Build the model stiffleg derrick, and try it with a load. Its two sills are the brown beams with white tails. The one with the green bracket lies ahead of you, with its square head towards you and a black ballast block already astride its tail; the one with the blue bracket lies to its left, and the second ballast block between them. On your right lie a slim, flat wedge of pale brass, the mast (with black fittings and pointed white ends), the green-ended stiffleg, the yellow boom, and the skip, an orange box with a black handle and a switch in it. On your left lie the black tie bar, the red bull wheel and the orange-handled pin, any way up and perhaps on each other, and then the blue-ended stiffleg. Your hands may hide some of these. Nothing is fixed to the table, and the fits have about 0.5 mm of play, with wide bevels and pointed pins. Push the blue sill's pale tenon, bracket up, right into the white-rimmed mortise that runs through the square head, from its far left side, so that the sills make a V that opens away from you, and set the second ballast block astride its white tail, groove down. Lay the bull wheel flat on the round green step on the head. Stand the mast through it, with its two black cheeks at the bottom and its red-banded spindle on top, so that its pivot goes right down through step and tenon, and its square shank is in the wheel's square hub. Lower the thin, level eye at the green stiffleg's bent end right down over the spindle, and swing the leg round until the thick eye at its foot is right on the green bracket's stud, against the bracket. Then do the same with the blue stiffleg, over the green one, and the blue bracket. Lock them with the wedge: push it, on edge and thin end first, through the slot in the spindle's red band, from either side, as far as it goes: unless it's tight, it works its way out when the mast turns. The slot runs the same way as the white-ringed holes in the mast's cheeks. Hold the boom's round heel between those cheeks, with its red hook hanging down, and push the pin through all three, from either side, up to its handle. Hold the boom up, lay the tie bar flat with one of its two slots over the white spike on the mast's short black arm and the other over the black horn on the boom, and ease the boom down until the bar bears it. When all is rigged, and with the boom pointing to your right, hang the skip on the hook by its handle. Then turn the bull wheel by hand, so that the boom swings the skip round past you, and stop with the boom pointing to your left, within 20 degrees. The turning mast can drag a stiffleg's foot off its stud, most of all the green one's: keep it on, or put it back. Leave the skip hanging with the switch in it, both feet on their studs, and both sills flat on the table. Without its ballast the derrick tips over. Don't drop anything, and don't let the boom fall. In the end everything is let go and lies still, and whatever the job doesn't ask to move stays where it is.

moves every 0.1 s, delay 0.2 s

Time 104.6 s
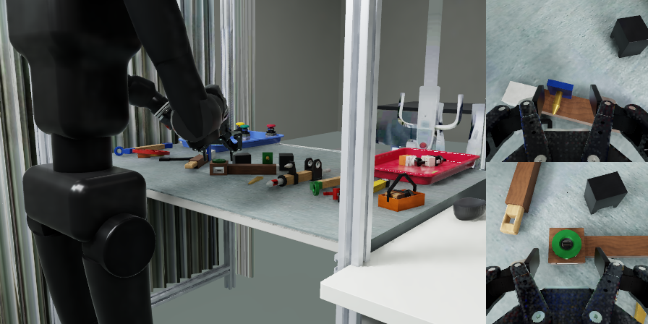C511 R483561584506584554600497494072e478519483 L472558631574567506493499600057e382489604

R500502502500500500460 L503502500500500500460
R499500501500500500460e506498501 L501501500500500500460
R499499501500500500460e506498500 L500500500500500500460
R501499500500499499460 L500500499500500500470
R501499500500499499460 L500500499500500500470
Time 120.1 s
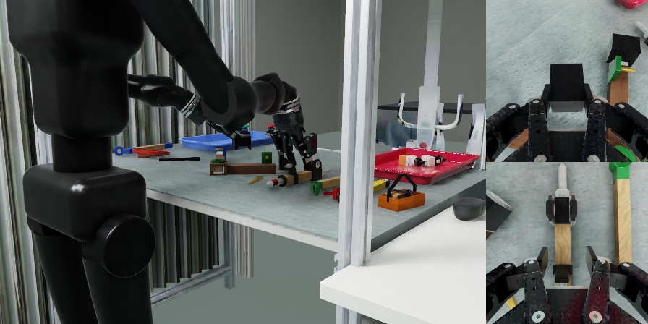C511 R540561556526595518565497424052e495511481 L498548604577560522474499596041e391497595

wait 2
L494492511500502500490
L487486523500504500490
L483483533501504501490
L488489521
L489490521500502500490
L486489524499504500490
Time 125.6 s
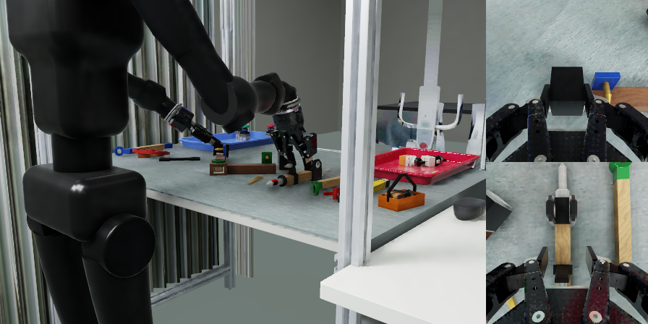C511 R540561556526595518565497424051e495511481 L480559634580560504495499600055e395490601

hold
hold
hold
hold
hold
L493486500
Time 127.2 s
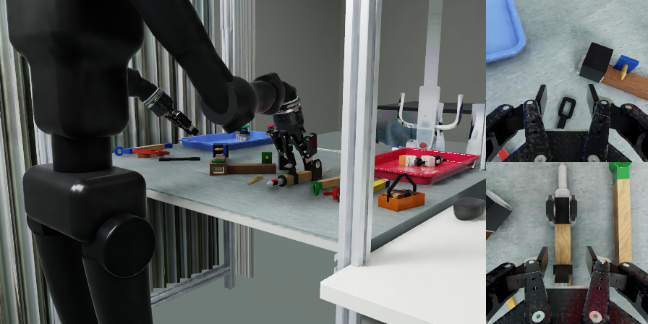C511 R540561556526595518565497424051e495511481 L457548641564570531452504588051e365487604

L472501507496483505494
L472501507496483504494
L472502507497484504500e490504494
L472504507496484505500e492505494
L472505507496483505500
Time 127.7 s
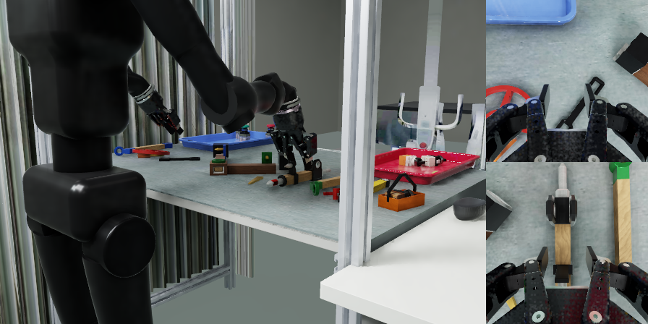C511 R540561556526595518565497424051e495511481 L442548645545577545426503568043e358486602

L473505507497483504495
L473505507497483504495
L472506506496483505500
L473506507496483505500
L473508508496483505500
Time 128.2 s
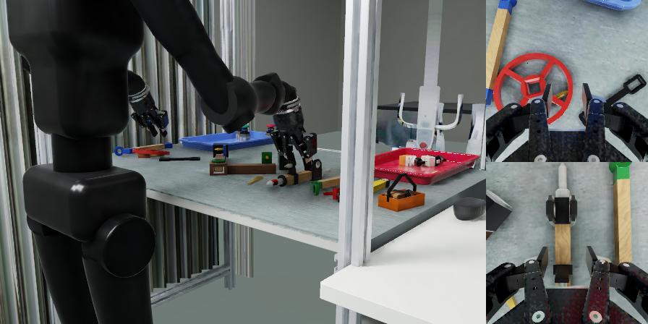C511 R540561556526595518565497424051e495511481 L427551649522584550408500540039e356488600

L474509507496483504500
L476508506497485504500e503509494
L480508505497487503500e505518488
L485508503497489502500
L492507499498494501500
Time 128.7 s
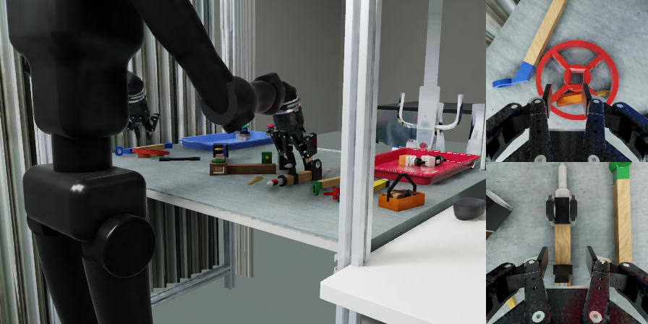C511 R540561556526595518565497424051e495511481 L413554654500587549401493512039e357490599

L494505499499496501500
L492504502499495502500
L493505501498494501500
L494504500499495501500
L495504500499496501500
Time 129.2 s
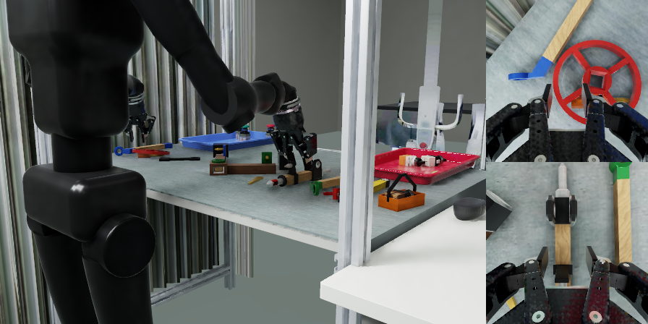C511 R540561556526595518565497424051e495511481 L409556655492588546400490501039e359496594

L495505500499496501500
L494503502499496501500
L496503500499497500500
L498501501
hold
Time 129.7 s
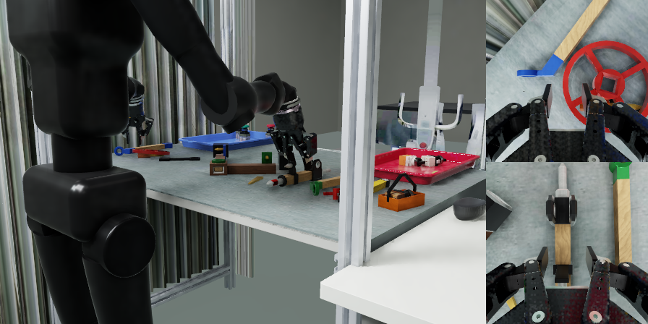C511 R540561556526595518565497424051e495511481 L405557656487589544401489495039e361499592

hold
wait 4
L498511504
L496522508501499501500
L497523505
L500519503e516512490
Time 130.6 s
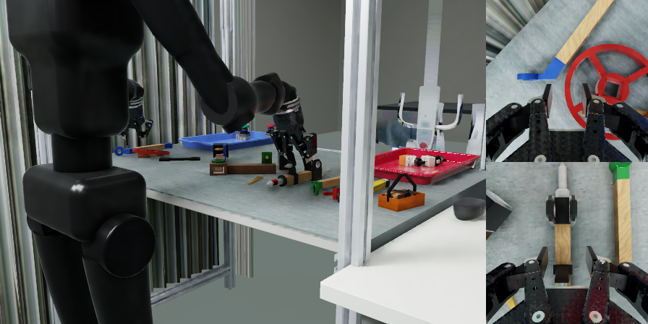C511 R540561556526595518565497424051e495511481 L404562658486588545401488494039e363501591

L501509503500500500493e511509493
L502505497498499499493
L501500500500500500485
L501499501500500500485
L501499501500500500485
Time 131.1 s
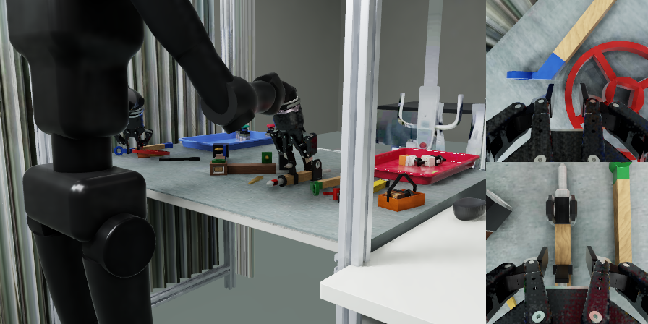C511 R540561556526595518565497424051e495511481 L404567658486588545401488493028e367504589

L501499500500500500487
L500500500500500500490
L500500500500500500493
L500500500500500500495
L500500500500500500495
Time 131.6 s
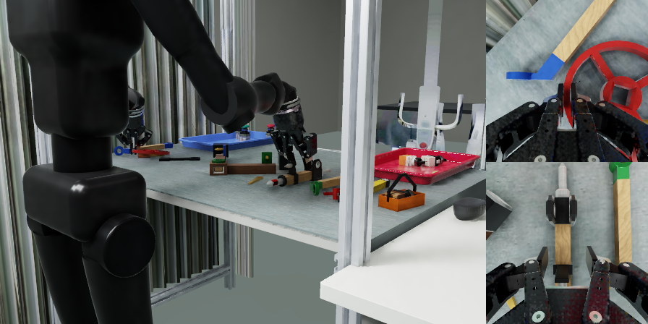C511 R540561556526595518565497424051e495511481 L404566659486588545401488493010e367504589

L500489500
L500477500
L499471503
L499471503e494498501
L499483502e499502497
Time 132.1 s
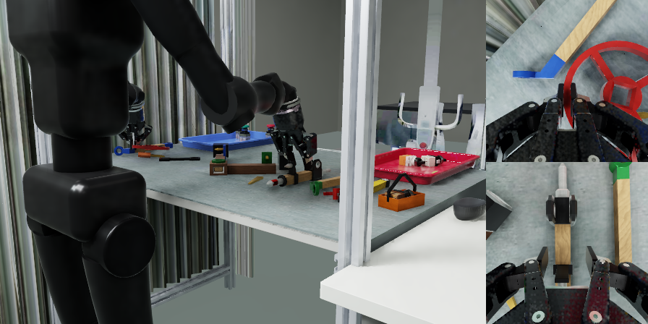C511 R540561556526595518565497424051e495511481 L404560658486589544401488493010e365502590

L501497499
hold
hold
hold
L512497490500505499491
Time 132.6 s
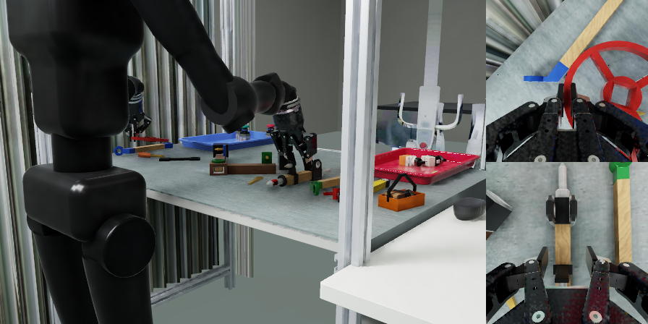C511 R540561556526595518565497424051e495511481 L404555659486588545401487493010e364502590

L523494481499510499491
L526494477499512500491
L516495486500508501491e505510489
L516496486500508500491e507513486
L525498478499510498491
L528496476500512499491
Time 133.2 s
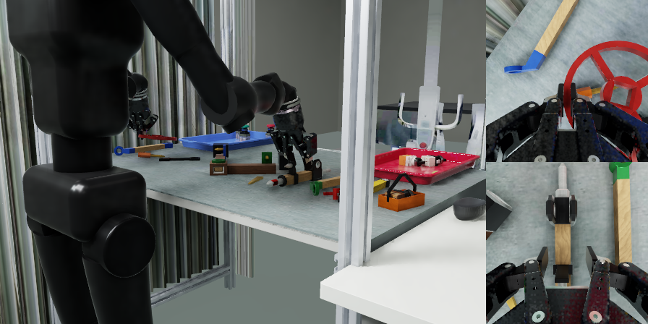C511 R540561556526595518565497424051e495511481 L415552650494589545401488510010e364504587

L518497484500508500491
L518498484500508499491e507509490
L524497480500511499491e509510487
L528499474499511498491
L518498484500507499491
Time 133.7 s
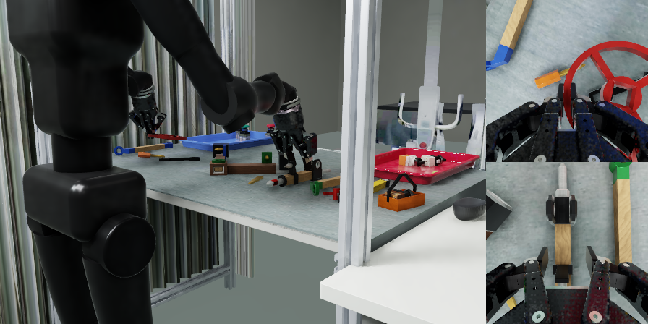C511 R540561556526595518565497424051e495511481 L427551639504589545405490529010e367508584

L518499484500508499491
L524499480501511499491
L529499476501512498491
L520499485500507498491
L519499485501507498491
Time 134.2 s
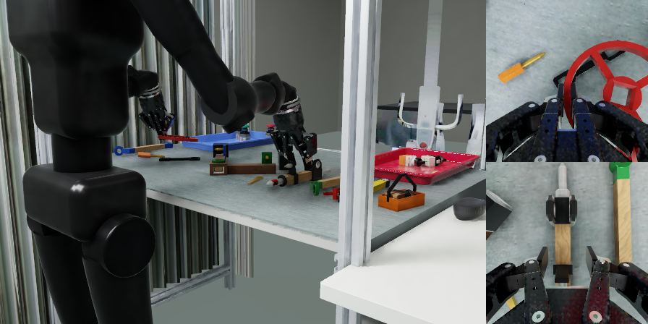C511 R540561556526595518565497424051e495511481 L438550629514589544411492545010e370510581

L525500480501510498491
L529501476501512498491
L520500485501508498491
L519500485501507498491
L525502480501510498491
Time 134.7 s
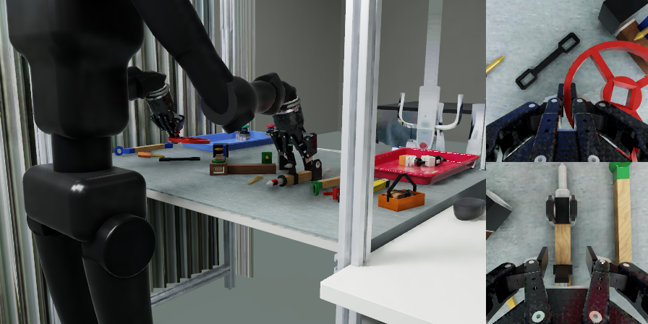C511 R540561556526595518565497424051e495511481 L449551620523588542419494558010e374512578

L529503476501511497491
L519502484500507498491
L519503484500507498491
L525504480502509497491
L527505476501510497491
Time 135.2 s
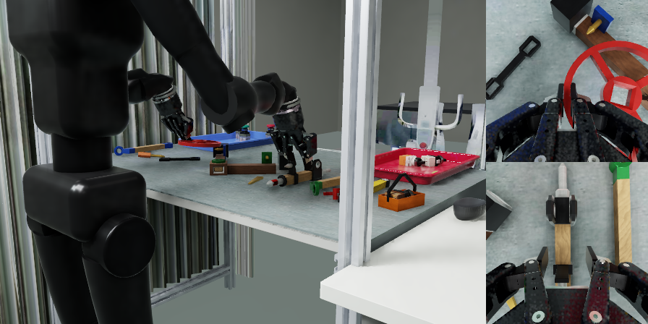C511 R540561556526595518565497424051e495511481 L460552611533586539428496570010e378513576

L518503484501507499491
L515502488501505499491
L516503489501505498491
L514503489501505498491
L511502490501504498491
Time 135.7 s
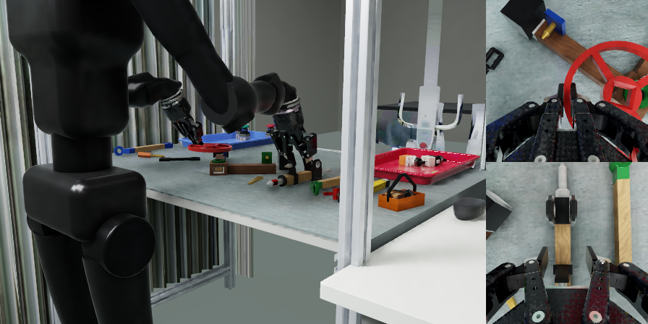C511 R540561556526595518565497424051e495511481 L470554602541584536438497578010e383514573

L509502492501504499491
L507502494500503499491
L507501495
L507501495500502499491
L507501496
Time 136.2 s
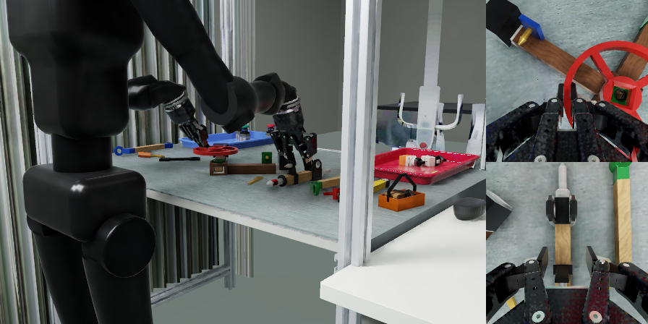C511 R540561556526595518565497424051e495511481 L474555598544583534442497582010e385515572

L506501496501502500491
L505500496
L502500499
hold
hold
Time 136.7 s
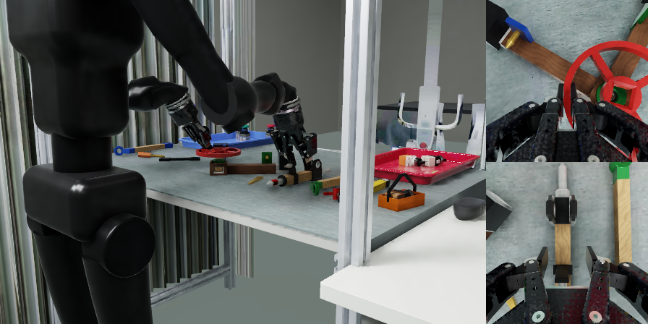C511 R540561556526595518565497424051e495511481 L476556596545583533444497583010e386515571

hold
L498500499500494499491
L495500497501488499491
L494500492500486500491
L494500491499486500491
L496503493499489499491
L498506495500493500491
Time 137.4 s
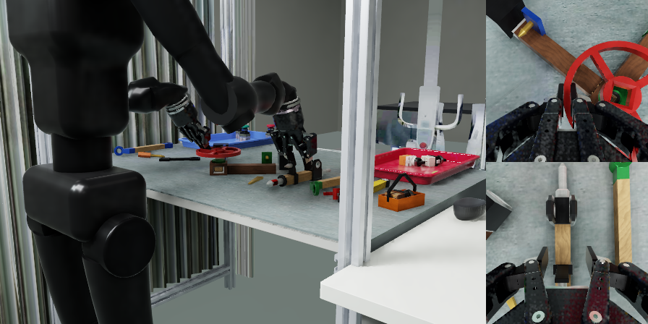C511 R540561556526595518565497424051e495511481 L473555596538582543429496570010e387517566

L498505497500495500491
L499505498
L500507499
L500508499
L500505499
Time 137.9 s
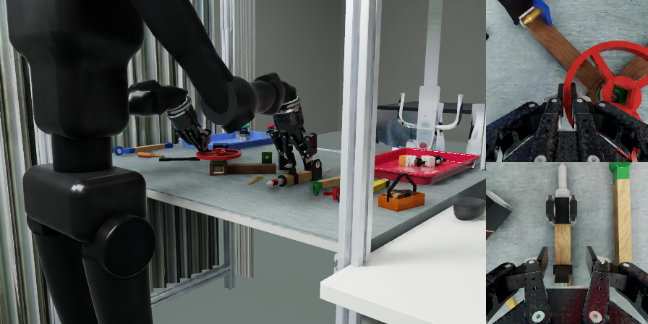C511 R540561556526595518565497424051e495511481 L473558594535582546424497564010e389518562

L499502500
Le501501495
Le501501495
hold
hold
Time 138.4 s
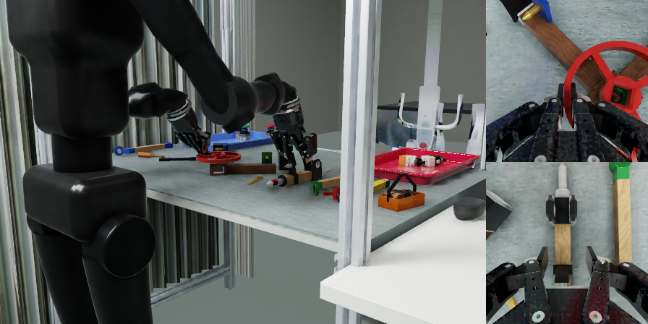C511 R540561556526595518565497424051e495511481 L473559594535582546424497564010e389518561

hold
L500500500500500500519
L500500500500500500519
L500500500500500500515
hold
hold
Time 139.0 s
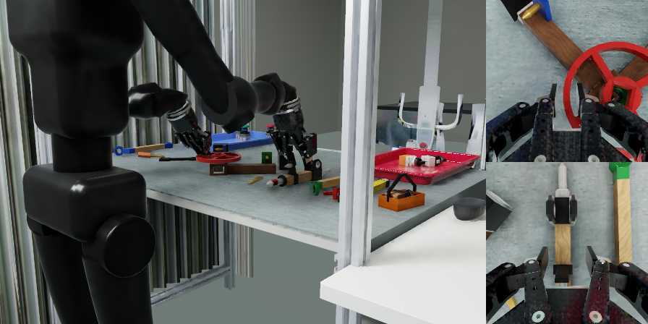C511 R540561556526595518565497424051e495511481 L473559594535582546424497564027e388518561

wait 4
L498486498
L496473496
L493469507501507499500
L488471518501514499500
L481482530501515499500
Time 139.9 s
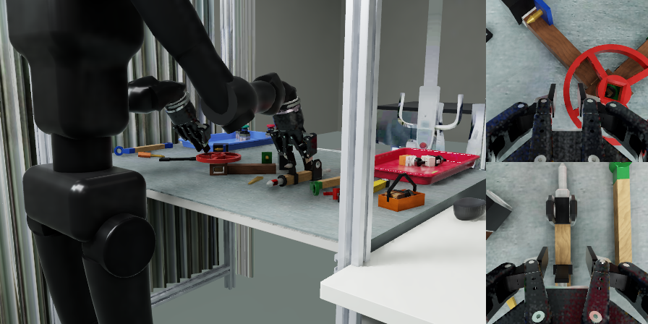C511 R540561556526595518565497424051e495511481 L471551593537582543427498568028e386517564

L480492534501514499500
L484498525502508500500e480494514
L485504524502507500505e481494510
L483510525500511499505
L480510529501509500500
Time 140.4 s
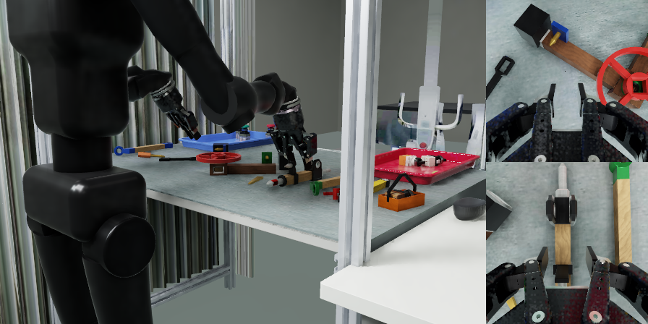C511 R540561556526595518565497424051e495511481 L464547605548581533445498584030e374513576

L480512528501509501500
L481514528500510500500
L481513530501508500500
L481513529501509500500
L482513528500510500500
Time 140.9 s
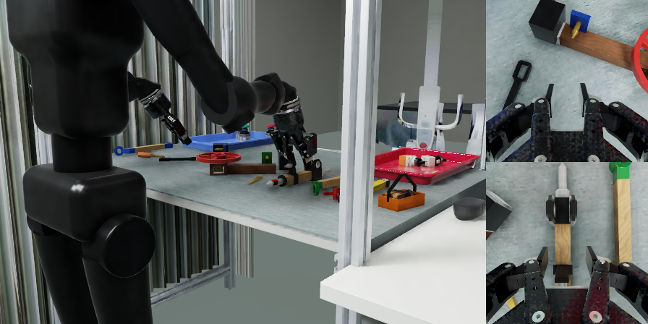C511 R540561556526595518565497424051e495511481 L455553619555580524462498593032e365508583

L482511528500508500500
L489506519501504500500
L491505515501504501500
L492504513500506500500
L492503515500504500500
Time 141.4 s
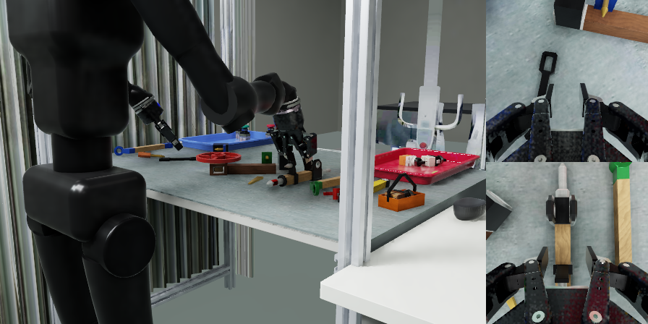C511 R540561556526595518565497424051e495511481 L448559629558580515476498597032e362502589

L494503512500503500500
L495502509500503500500
L495501508
L496501508501502500500
L496502507
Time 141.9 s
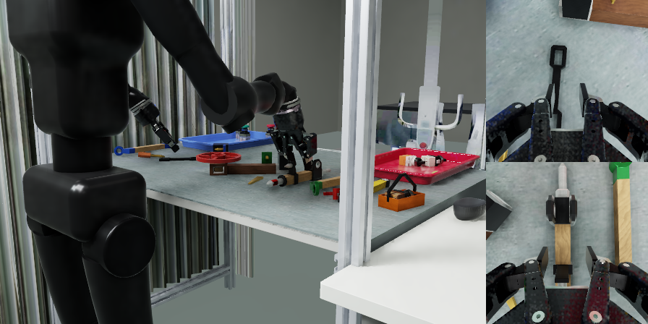C511 R540561556526595518565497424051e495511481 L445560634559580511482499598032e363500592

L496501508500502500500
L496501506
L498500505e498492507
L499500502e498494506
L498499503
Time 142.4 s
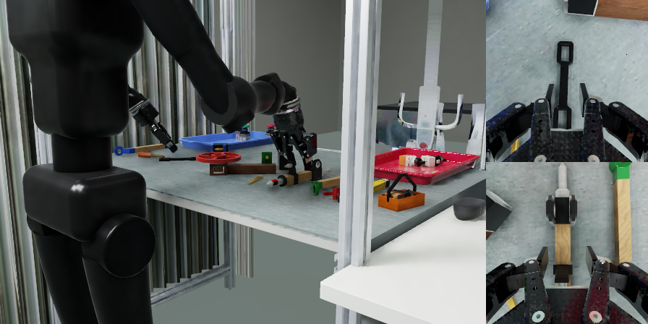C511 R540561556526595518565497424051e495511481 L444561636560580509485499599032e364498594

L499499502
L500499502
hold
hold
hold
hold
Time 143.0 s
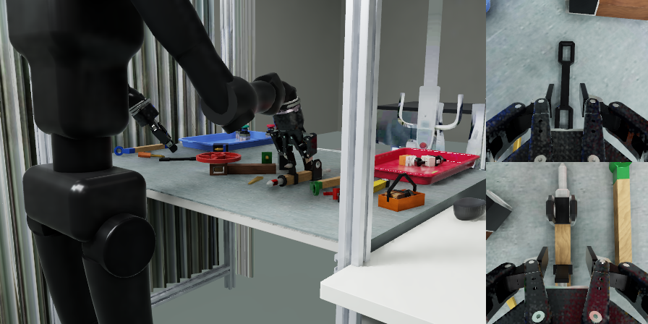C511 R540561556526595518565497424051e495511481 L444561636559580510485499599033e365498595

L507509501
L513517501500499500500
L516517498
L513513499
L508507500500500499493
L504502499500500500493
L501500499500501500485e499497503
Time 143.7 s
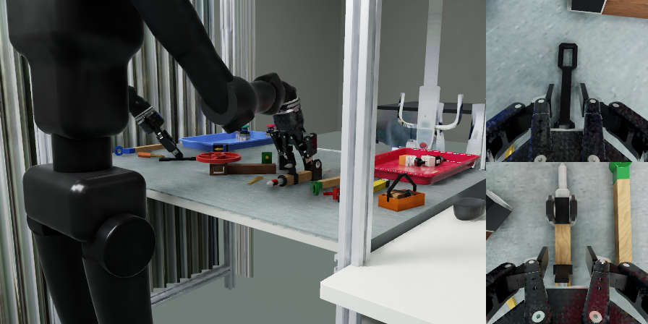C511 R540561556526595518565497424051e495511481 L449568637560580511484499599030e371499595

L501500499500501500485e499497503
L499500501501500501487
L500500500500500500490
L500500499500500500492
L500500500500500500492
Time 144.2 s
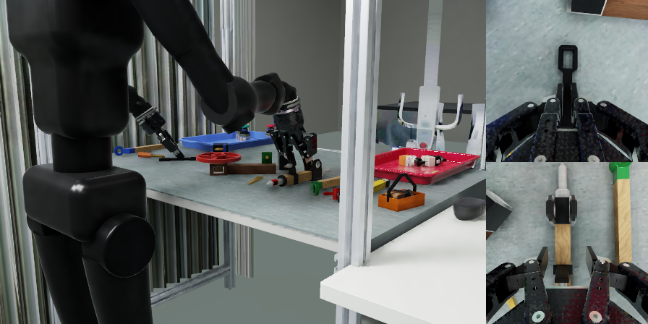C511 R540561556526595518565497424051e495511481 L449568637559580510485498599012e371499595

L500500499500500500495
hold
L500490500
L499480500
L500475502
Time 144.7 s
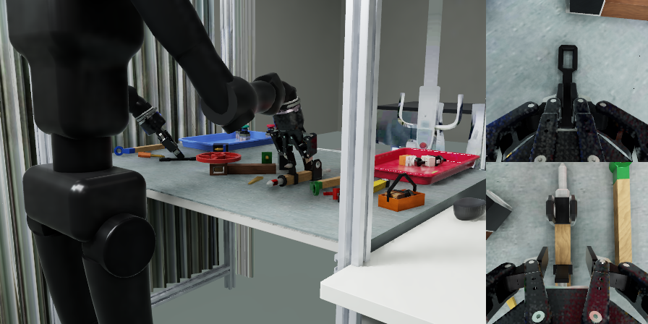C511 R540561556526595518565497424051e495511481 L449567636559580510485499599011e370498596

L499476501
L500486501
L499496501
hold
hold
